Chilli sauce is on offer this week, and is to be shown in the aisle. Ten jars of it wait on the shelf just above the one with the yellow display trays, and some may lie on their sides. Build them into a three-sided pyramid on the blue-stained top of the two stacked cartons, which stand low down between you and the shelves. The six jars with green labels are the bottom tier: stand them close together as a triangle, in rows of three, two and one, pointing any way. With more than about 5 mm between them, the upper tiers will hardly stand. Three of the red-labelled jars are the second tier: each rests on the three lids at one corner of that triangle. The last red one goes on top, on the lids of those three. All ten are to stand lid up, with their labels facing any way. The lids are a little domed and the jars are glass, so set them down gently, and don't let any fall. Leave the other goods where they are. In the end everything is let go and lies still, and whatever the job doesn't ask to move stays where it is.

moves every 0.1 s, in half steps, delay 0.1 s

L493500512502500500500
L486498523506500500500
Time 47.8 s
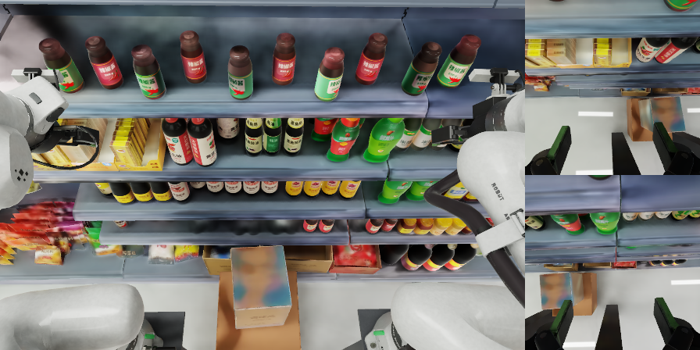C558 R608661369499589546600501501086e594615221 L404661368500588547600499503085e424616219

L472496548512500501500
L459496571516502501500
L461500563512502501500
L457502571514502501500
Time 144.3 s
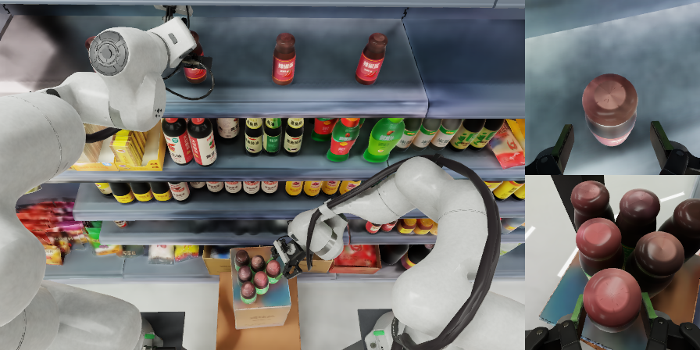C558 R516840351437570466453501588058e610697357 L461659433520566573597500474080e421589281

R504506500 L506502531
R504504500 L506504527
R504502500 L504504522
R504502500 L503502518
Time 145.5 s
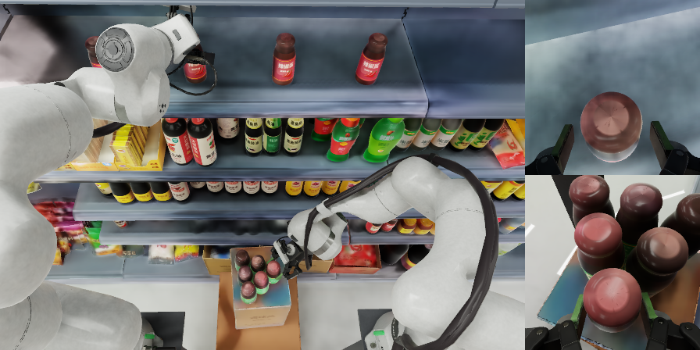C558 R516841351438571466452501588058e609697357 L462659437520564574597501474080e422589285

hold
hold
hold
hold
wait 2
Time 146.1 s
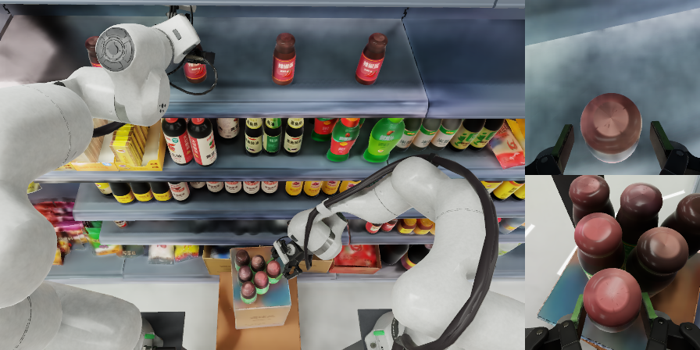C558 R516841351438571466452501588058e609697357 L462659437520564574597500474080e422589286

hold
R500498498498500500523 L498500496500500500460
R500498498498500500523 L498500496500500500460
R500498498498500500523 L498500496500500500462
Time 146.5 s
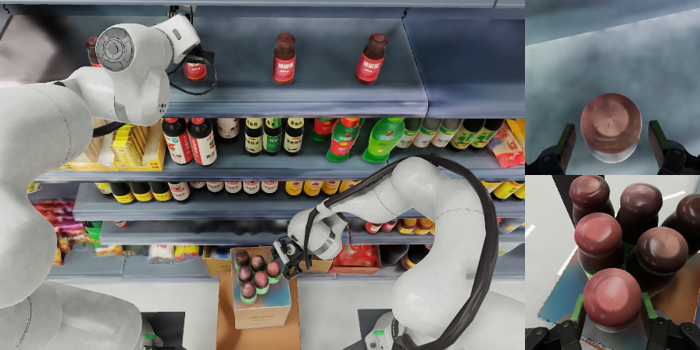C558 R516841350438570465452501588066e609697357 L462659437520564574597500474068e422589285

R502500502500500498514 L498500496500500500471
R502500504500500498505 L498502496500500500480
R502500504 L498502496500500500483
R502500504 L498502496500500500483
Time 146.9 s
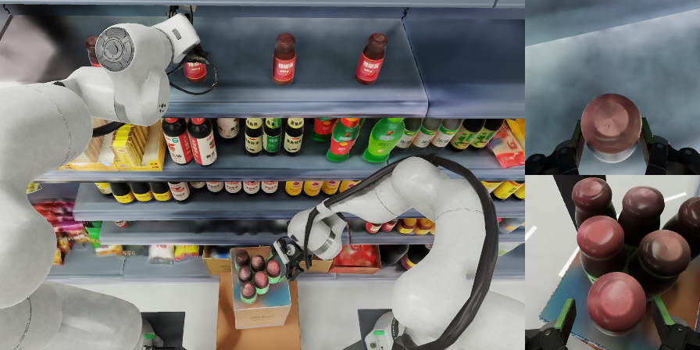C558 R516841350438570465452501587080e609697357 L462659437520564574597500474057e422589285

R502500504 L498502498500500500483
hold
hold
hold
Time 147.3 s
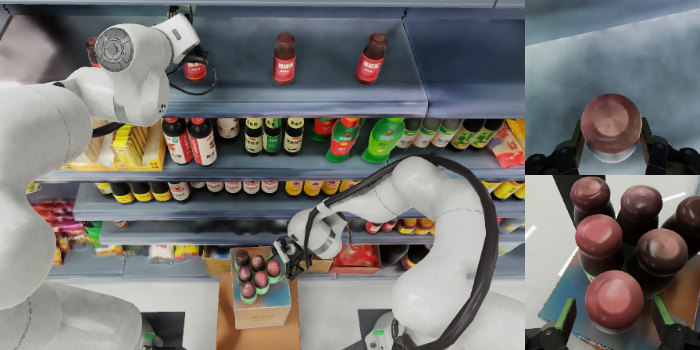C558 R516840351438570465452501588080e609696357 L462659437520564574597500474057e422589285

hold
R512498505 L500490500
R523492512 L500476500
R543470517502502496500 L500474500
R559450518502504494500 L500472500
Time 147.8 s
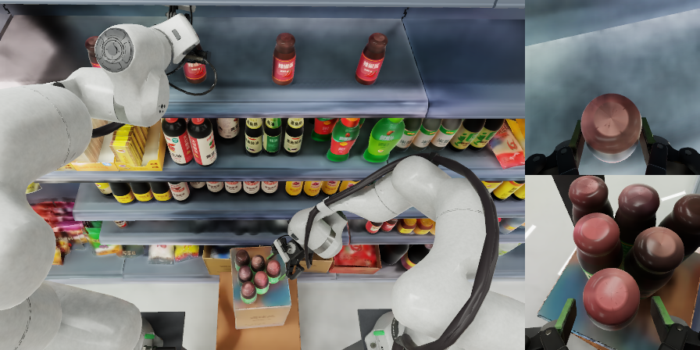C558 R518840353438571466452501588080e609694358 L461658437520564574597500474057e421589285

R559444510502506494500 L500476500
R565428511503510486500 L500480500
R567420511503514480500e525394514 L500484502
R569414513504516474500 L500486502
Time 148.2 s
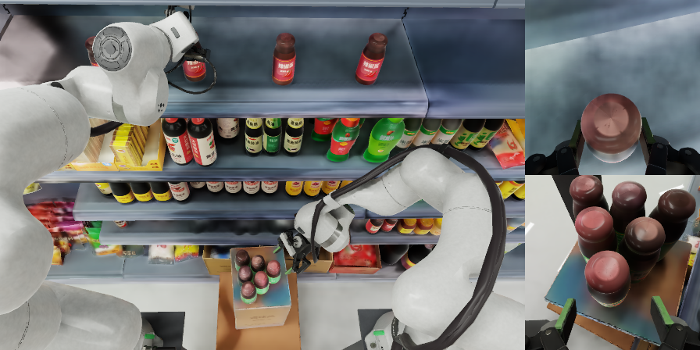C558 R524833357440574469456502590080e612685359 L461657436520563575597501474057e421589284

R558424508504514476500 L500488502
R560422508506514474500 L500488502
R561422511506514472500 L502488504
R563416515506516470500 L502488504
